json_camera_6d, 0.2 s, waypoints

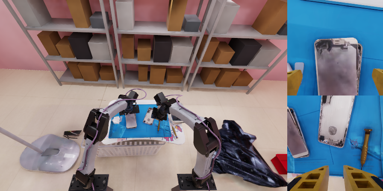R 83 159 899, -29 46 84, 94 32 15, 19. L -111 130 996, -4 37 93, 99 -14 10, 94. Camera 897, 2 -66 -75
{"right": {"position": [0.083, 0.159, 0.899], "rotation": [0.200, -0.830, 0.521, 0.935, 0.320, 0.150], "gripper": 0.019}, "left": {"position": [-0.111, 0.130, 0.996], "rotation": [-0.163, -0.918, 0.360, 0.986, -0.135, 0.102], "gripper": 0.094}}

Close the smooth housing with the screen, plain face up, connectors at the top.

{"right": {"position": [0.082, 0.156, 0.900], "rotation": [0.208, -0.829, 0.518, 0.932, 0.328, 0.151], "gripper": 0.018}, "left": {"position": [-0.117, 0.137, 0.997], "rotation": [-0.155, -0.918, 0.366, 0.985, -0.118, 0.122], "gripper": 0.094}}
